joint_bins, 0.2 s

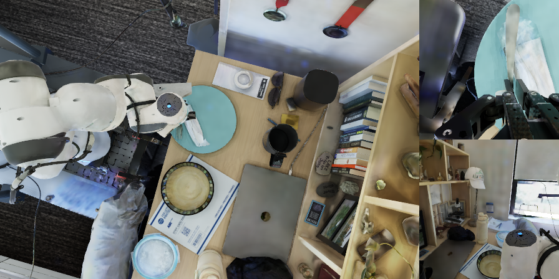R joints 1 1 31 -165 1 165 100, 295 191 54, -2 2 -100, 94 34 -2, 12. Camera 468 56 1367, -3 7 -100, 95 30 -1

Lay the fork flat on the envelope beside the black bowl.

134 110 112 129 136 110 122 0
